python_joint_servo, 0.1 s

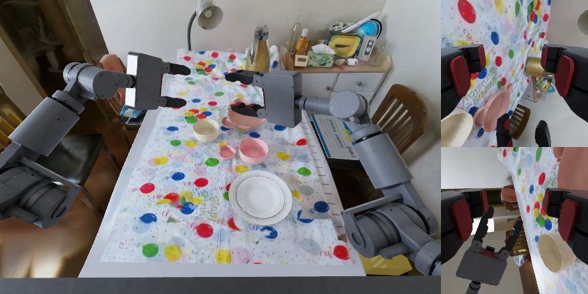R joints 152 -101 78 52 40 -48 -123, 895 -56 156, 69 66 -29, -21 -20 -96, 106. L joints -145 -94 119 -59 -22 50 -93, 962 160 143, 77 -41 -49, 43 -23 87, 106. Torso joints 392. Base. Head 0 45. Camera 134 0 604, 70 0 -71, 0 -100 0
right.servo_j([2.662, -1.765, 1.365, 0.899, 0.699, -0.837, -2.141])
right.gripper.move(0.106)
left.servo_j([-2.536, -1.640, 2.071, -1.034, -0.392, 0.869, -1.627])
left.gripper.move(0.106)
torso.move(0.392)
base.move(0.000, 0.000, 0.000)
head.move(0.000, 0.786)

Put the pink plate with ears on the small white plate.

base.move(0.002, -0.003, -0.020)
head.move(0.000, 0.784)
